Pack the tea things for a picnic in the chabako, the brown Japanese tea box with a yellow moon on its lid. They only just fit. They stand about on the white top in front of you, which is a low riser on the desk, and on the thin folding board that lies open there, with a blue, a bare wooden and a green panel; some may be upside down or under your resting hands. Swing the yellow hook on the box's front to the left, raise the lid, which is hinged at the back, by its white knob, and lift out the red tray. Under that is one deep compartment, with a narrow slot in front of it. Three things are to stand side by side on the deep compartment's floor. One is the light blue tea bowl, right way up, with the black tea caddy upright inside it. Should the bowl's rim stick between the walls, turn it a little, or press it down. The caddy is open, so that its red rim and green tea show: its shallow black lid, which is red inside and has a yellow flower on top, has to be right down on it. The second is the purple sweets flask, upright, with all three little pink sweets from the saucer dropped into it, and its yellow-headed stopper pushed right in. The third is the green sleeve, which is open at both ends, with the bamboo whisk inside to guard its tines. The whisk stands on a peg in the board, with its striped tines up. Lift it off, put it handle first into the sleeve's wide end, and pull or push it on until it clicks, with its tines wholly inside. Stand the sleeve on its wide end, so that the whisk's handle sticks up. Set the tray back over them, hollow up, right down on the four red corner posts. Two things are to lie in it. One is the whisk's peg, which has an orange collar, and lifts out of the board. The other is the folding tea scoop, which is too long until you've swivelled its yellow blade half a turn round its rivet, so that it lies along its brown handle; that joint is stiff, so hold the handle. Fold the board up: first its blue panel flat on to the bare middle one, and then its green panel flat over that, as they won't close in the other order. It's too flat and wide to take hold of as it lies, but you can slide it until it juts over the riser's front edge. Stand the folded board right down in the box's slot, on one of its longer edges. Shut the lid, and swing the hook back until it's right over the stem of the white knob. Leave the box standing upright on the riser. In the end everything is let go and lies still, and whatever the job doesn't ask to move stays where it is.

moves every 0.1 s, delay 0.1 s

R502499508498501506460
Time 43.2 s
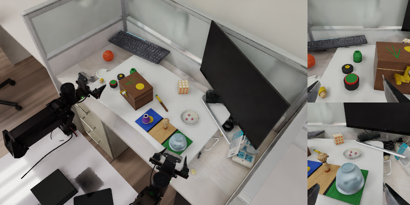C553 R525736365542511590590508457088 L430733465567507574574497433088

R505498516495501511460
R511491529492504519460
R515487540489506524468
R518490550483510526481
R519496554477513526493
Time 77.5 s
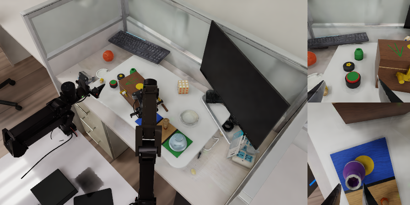C553 R490746420489597524589499546039 L430734467565513574575497434063

R520485458503524495538 L496516520471495516476
R528484449507533494525 L495519522467494517489
R531483446510537494510 L494520521465493517500
R534490452513539495500 L494521519465492516500
R536497462514540495500 L493521518464491515500
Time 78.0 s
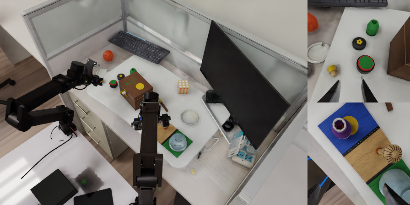C553 R500738396507594534599491506086 L428740478548563561584489446030

R538507475515540496500 L492521516464490514500
R540512484516540496500 L491520515464490513500
R540516492518538497500 L491519513463489513500
R539517496519537497500 L491517512462488513500
R531512499516529497500 L490516510462487512500
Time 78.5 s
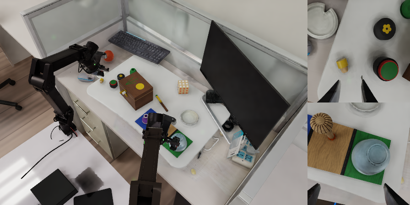C553 R516744384535584542584492447086 L425749489522595520594484469030

R524507501512522498500 L490516509462487511500
R514502502508512498500 L491511503469489509500
R508500501504506498500 L493507498475492507500
R505499501501503498500 L496500494485495504500
R505498501500503498500 L497498492492498502500
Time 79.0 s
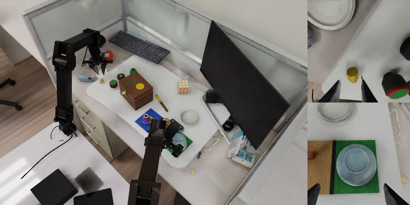C553 R523747384545578544570500429086 L423756497509597479599489491030

R504499500500502498500 L498496492496499501500
R504499500 L498498494
R503499500 L498498494
L498498494
L499499496
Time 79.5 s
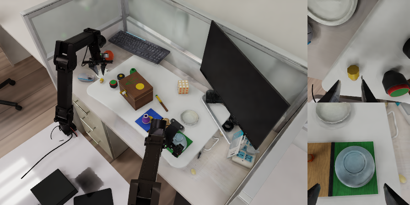C553 R524747384547577544569499428086 L422755496508597476599490493030

L499499498
hold
hold
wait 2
L501506498
L502511497
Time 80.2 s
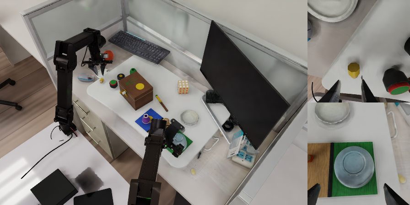C553 R524747384547577543569499427086 L422755495508596474599490493030

L503513498
L503509500
L503508500
L502508499
L502508498
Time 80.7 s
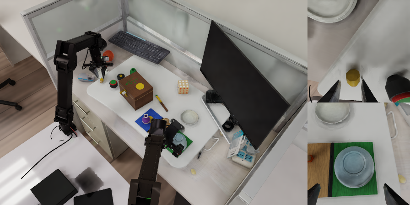C553 R524747384547577544569499427086 L423760494508596474599490494030

L502507499
L502506500
L502505500
L501504499
L501502499
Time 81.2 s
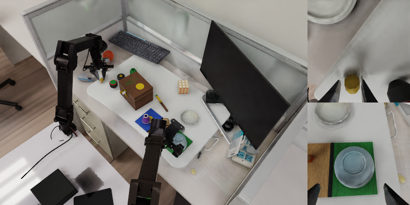C553 R524747384547577544569499427086 L423762493508596474599490494030

L501501500500501499480
L502501500500501499480
L501501500500501500490
L501501500500500500491
L501500501501500500491
L500500501501501500491
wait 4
L500490498
L501481496501502500490
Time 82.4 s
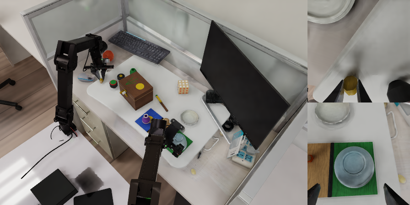C553 R524747384547577544569499427086 L423762493508596474599490493020

L505471481509510500490
L509467467516518500490
L515464457523525498490
L516465454526527496490
L516463453528526493490
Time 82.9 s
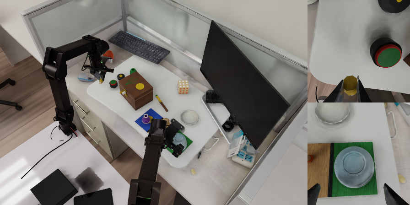C553 R524747384547577544569499427086 L428748478506600494594492466020

L517462452527526490490
L522465451526524485490
L526469451525523482490
L533480454523522479490
L539488457522520477490
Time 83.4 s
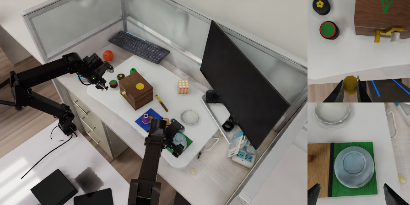C553 R524747384547577544569499427086 L438732452534590528567498426020

L548499460521518475490
L555505463520518472490
L559509464516516469490
L562508463513516466490
L558504466509514467490
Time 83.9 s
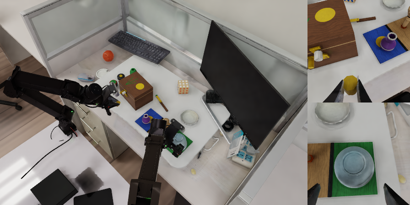C553 R524747384547577544569499427086 L460739431574560532538504407020

L552500469506512469490
L539493478503508475490
L527489485501506480490
L516487492499503487490
L508490496499502493490
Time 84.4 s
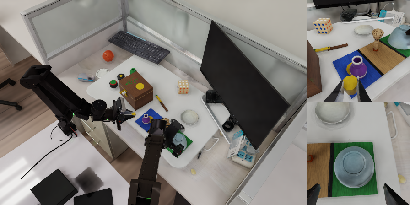C553 R524747384547577544569499427086 L477744419593530522523501403020

L504492499499500496490
L503495499
L502495500
L502495500
L502496500
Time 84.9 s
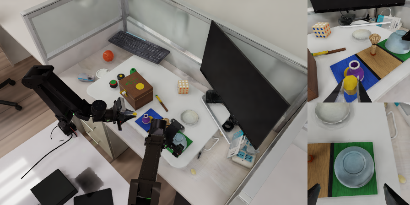C553 R524747384547577544569499427086 L478743419594527521522500402020

L501497500
hold
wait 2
L510499502
L519499504
L525500504501501499490
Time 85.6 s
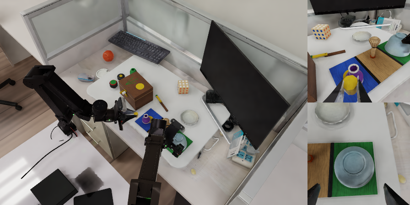C553 R524747384547577544569499427086 L481742419594526522523499403020

L524500504
L519499503
L513499502
L510501501
L507502501
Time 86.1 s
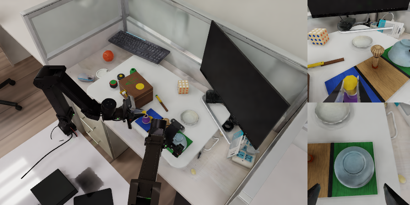C553 R524747384547577544569499427086 L490742421594525522523500403020

L504502501
L502503500
L501504500
L500505500
L500506500
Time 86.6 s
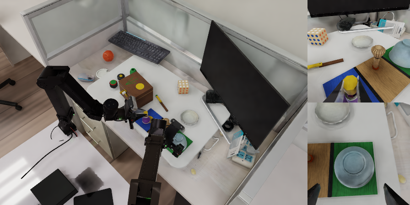C553 R524747384547577544569499427086 L492743421594525522523500403020

L499508500
L499509500
L499507500
L499507499
L499507499
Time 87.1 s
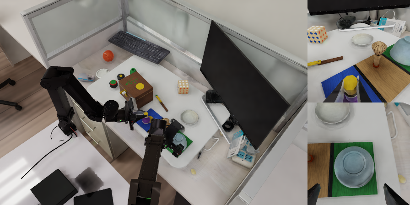C553 R524747384547577544569499427086 L492746421594525522523500403020

L499506500
L499503500
L499503499501501501514
L499503499501501501513
L499503500500501501508
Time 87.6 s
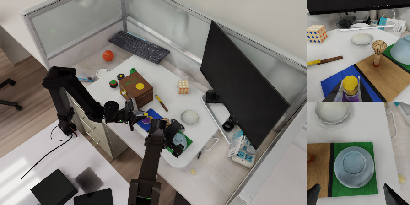C553 R524747384547577544569499427086 L492747421594524522523500403027

L499502500
hold
hold
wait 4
L491495498
L483491496
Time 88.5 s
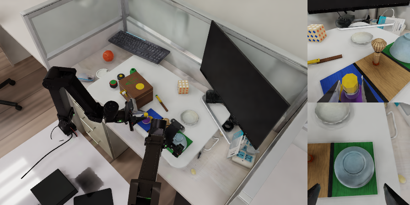C553 R524747384547577544569499427086 L491747421594525521522500402031

L467487502501496503500
L454487510503492507500
L443489521505487511500
L437494527506484515500
L440502540509480519500
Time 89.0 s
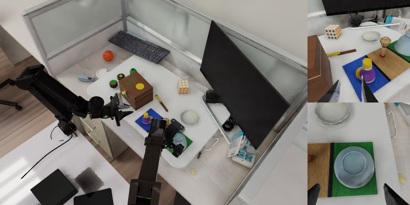C553 R524747384547577544569499427086 L472738425591529531531505405031

L445508550512478522500
L463511554512479521500
L480513553511481519500
L492510539508487514500
L497504526505491509500
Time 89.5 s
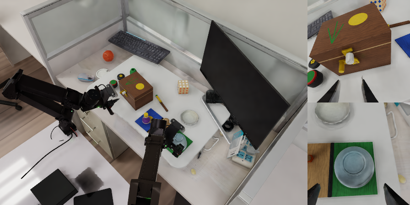C553 R524747384547577544569499427086 L453742447564545562554531422031

L501498513503495503500
L501497506502498501500
L500497503
L500497502
L501497501
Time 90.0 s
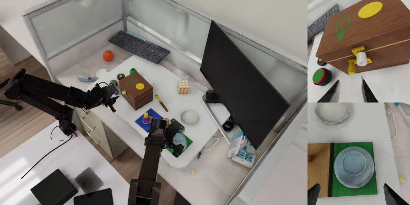C553 R524747384547577544569499427086 L453743452558547566556537425031

L501497501
L500497501
L500498501
hold
hold
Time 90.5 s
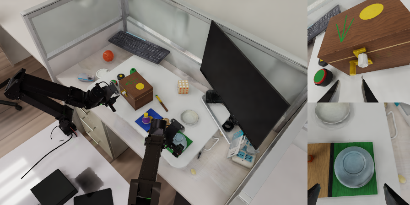C553 R524747384547577544569499427086 L453742452558546567556537426031

hold
L504503505
L507506509
L509507509
L507506505499501499500
L505506503
L504506503
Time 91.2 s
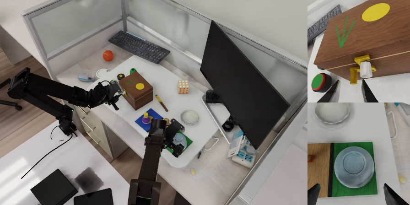C553 R524747384547577544569499427086 L456744456558545568557537427031

L504506504
L505506504
L503504502
L503503501
L503504502
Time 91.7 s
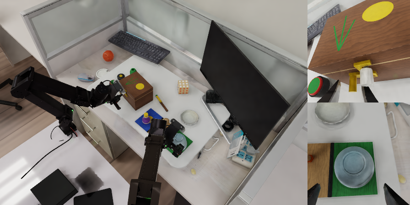C553 R524747384547577544569499427086 L457746458558546568557537427031

L502504501
L501502500
L500502499499501500474
L500502499499501500474
L500502499499501500488
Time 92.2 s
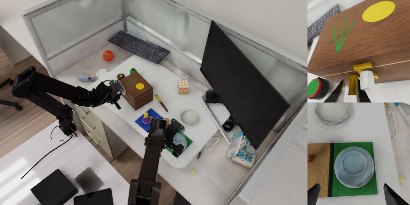C553 R524747384547577544569499427086 L458746459558546568557536426014

L499502500
hold
hold
hold
hold
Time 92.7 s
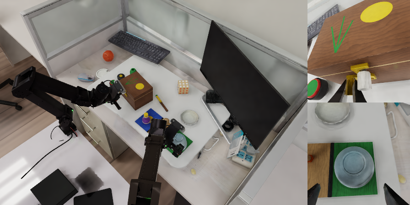C553 R524747384547577544569499427086 L458746458559546567557536426011

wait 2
L499503500494500496490
L499505500488500492490
L499507500482500487490
L499508500479500484490
L500508499477500483490
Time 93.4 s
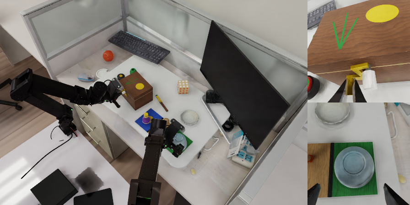C553 R524747384547577544569499427086 L458748459565548559560516421011

L501508499477500483490
L501508498477500483490
L502508497477500483490
L502508496477501483490
L503508495476501483490
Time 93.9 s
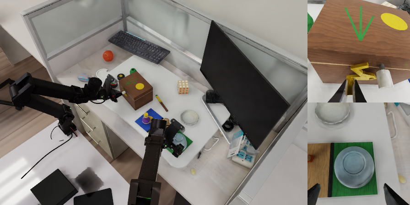C553 R524747384547577544569499427086 L458751459578546542558470424011

L503506495480501485490
L503505495483501488490
L502503496490501493490
L502502496495501498490
L501502497497500500490
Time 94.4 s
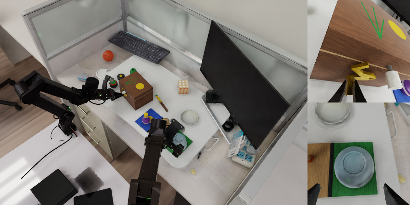C553 R524747384547577544569499427086 L459753458586539532550443434011

L501502497
L500502498497500500514
L500502498497500500514
L500502498498501500511
L501499499
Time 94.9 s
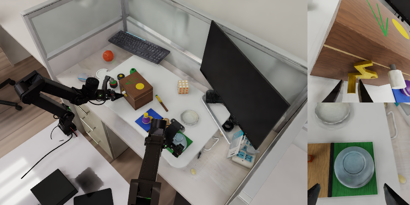C553 R524747384547577544569499427086 L459754458586541531551441437023

L502498499
L501497501
L501497501
L501498500
hold
hold
